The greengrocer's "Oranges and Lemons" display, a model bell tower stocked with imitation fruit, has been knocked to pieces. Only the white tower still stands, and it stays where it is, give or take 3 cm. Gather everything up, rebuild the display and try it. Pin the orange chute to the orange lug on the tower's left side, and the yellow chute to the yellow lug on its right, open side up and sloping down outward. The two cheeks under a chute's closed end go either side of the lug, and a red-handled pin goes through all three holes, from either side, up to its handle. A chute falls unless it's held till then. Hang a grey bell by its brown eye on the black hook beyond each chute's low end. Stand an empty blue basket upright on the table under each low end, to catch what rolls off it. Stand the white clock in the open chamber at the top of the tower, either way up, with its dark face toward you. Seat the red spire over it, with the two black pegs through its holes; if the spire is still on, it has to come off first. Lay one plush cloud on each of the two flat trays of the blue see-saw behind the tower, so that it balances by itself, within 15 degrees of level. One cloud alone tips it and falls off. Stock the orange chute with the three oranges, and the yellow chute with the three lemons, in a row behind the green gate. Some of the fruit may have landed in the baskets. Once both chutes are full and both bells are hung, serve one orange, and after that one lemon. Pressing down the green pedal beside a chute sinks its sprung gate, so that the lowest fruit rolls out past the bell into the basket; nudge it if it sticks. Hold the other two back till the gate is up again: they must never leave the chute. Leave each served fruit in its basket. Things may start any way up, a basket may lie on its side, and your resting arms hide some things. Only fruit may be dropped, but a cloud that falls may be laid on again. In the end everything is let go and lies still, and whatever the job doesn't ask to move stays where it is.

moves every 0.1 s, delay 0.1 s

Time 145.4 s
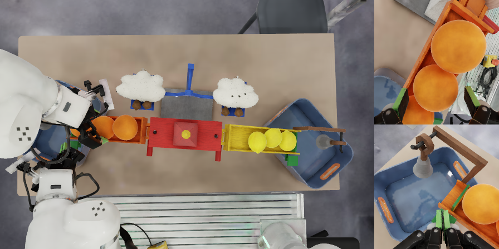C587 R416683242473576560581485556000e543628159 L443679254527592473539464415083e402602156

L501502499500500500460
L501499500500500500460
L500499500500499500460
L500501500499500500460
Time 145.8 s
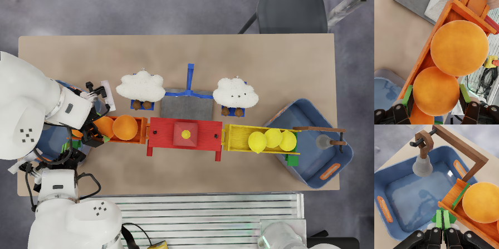C587 R416684242473575560581485556000e544628159 L444680253527592473539464415066e402602156

L500501500500500500460
L500501500500500500460
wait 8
R501506499
R503512499
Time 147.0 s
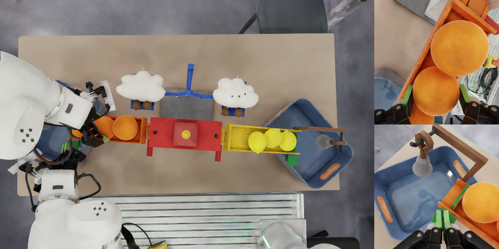C587 R416684242473575560582485556000e544628159 L444680253527592473539464415066e402602156

R504518498
R505519498
R505517498
R504515498
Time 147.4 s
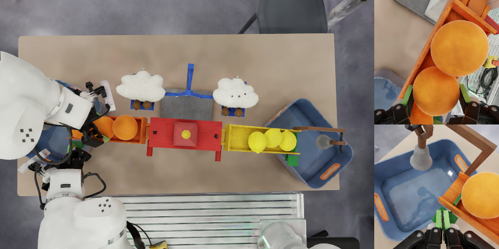C587 R417691241473575560582485556000e544627158 L444680253527592473539464415066e402602156

R502507499
R501502499
hold
hold
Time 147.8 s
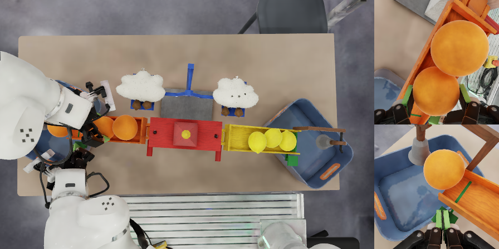C587 R418693241473575560581485556000e544627158 L444680253527592473539464415066e402602156

R501502499
R501502499
hold
hold
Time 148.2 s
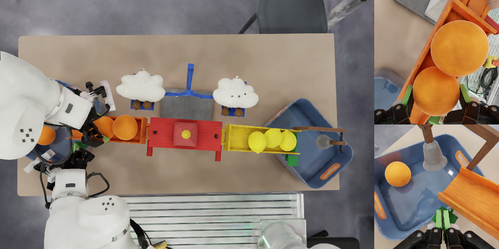C587 R418693241473575560581485556000e544627158 L444680253527592473539464415066e402602156

hold
hold
hold
hold
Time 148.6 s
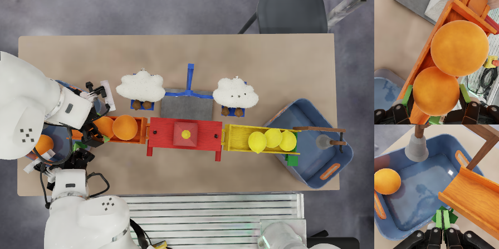C587 R418693241473575560582485556000e544627158 L444680253527592473539464415066e402602156

hold
hold
hold
hold
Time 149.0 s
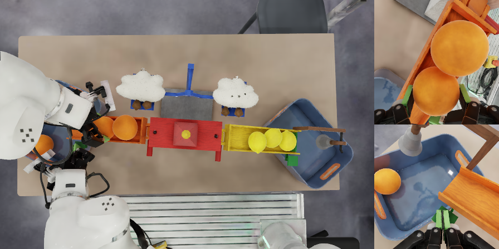C587 R418693241473575560582485556000e544627158 L444680253527592473539464415066e402602156

hold
hold
hold
hold
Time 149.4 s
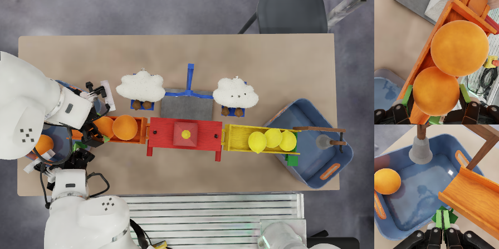C587 R418693241473575560582485556000e544627158 L444680253527592473539464415066e402602156

hold
hold
hold
hold
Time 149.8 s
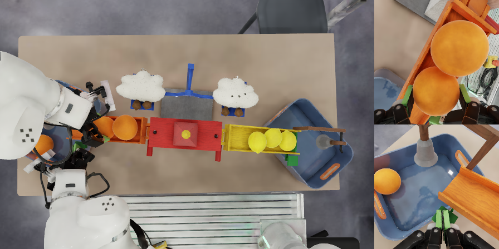C587 R418694241473575560582485556000e544627158 L444680253527592473539464415066e402602156

hold
hold
hold
hold
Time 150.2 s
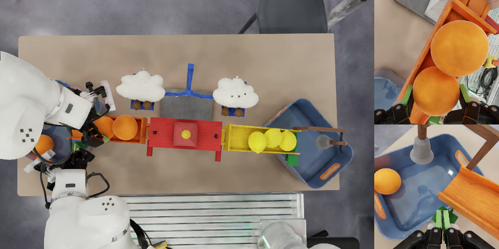C587 R418694241473575560582485556000e544627158 L444680253527592473539464415066e402602156

hold
hold
hold
hold
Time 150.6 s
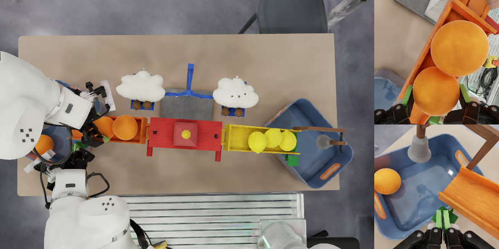C587 R418694241473575560582485556000e544627158 L444680253527592473539464415066e402602156

hold
hold
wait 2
R498491501
R496483502
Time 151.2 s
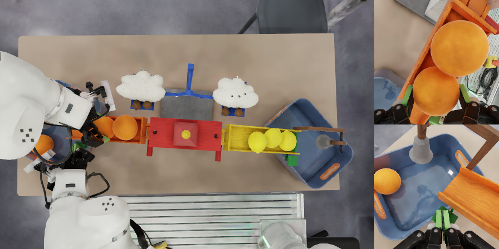C587 R418693241473575560582485556000e544627158 L444680253527592473539464415066e402602156

R493473504
R492470504
R493476504 L494502501
R494484503 L487504501
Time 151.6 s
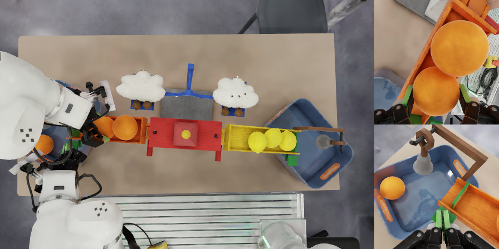C587 R416683241473575560582485556000e544628159 L444680253527592473539464415066e402602156

R496494503 L478506502
R498498503 L475507502
R499499502 L479505502
L484503501
